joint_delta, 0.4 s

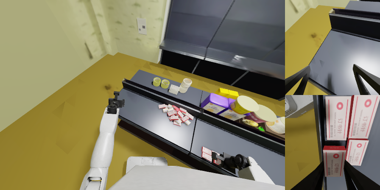R joints 43 -24 -24 101 52 -7 69, 149 -527 43, -2 0 -100, 91 -42 -2, 38. L joints -5 9 1 -96 0 40 1, 605 294 178, 79 7 -61, -1 -99 -14, 89. Torso joints -135. Base. Camera 158 60 896, 58 1 -82, 2 -100 0

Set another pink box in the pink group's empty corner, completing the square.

R494512497499507506501497 L500500500500500500500499 B500500500
